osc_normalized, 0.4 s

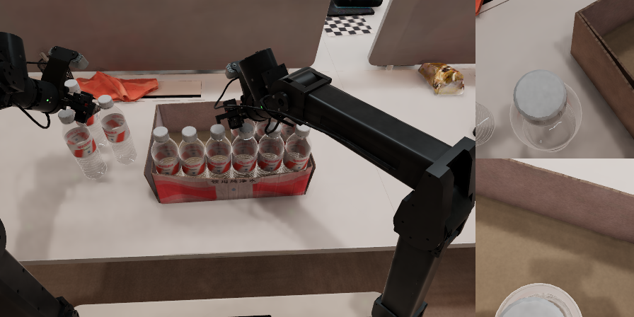R 433 -41 220, 67 24 -70, 35 -94 1, 47. L 438 312 243, 62 -32 -72, -45 -89 1, 54. Camera -119 8 714, 64 -4 -77, -5 -100 1

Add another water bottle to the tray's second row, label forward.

[-0.020, -0.013, 0.058, 0.000, 0.001, -0.008, -0.14, 0.037, -0.021, -0.033, 0.000, 0.000, 0.000, -0.25]
